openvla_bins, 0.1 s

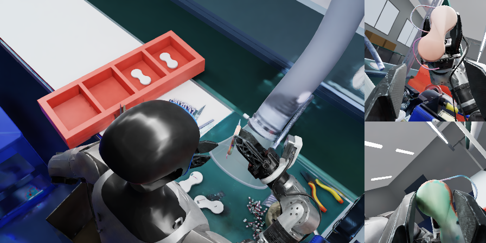R 119 29 803, -65 -76 -5, 25 -27 93, 37. L 62 67 860, 88 -22 -41, -29 42 -86, 57. Camera 989, 0 -59 -81

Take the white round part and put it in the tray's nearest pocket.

128 128 128 128 128 128 75 133 126 126 128 128 128 181
